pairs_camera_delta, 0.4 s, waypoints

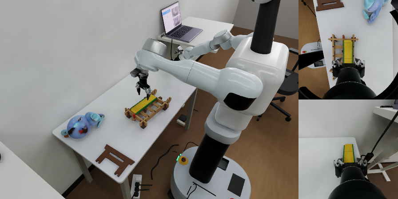R 177 -329 1768, -56 24 79, 60 -54 59, 82. L -39 -19 1255, 0 74 67, -75 -45 50, 73. Camera 962, 0 -74 -67

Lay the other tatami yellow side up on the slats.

R: position x=-4 y=+1 z=-1 rotation rx=-0.4 ry=-0.2 rz=+0.2 grip=-40 | L: position x=+0 y=-1 z=-2 grip=+1
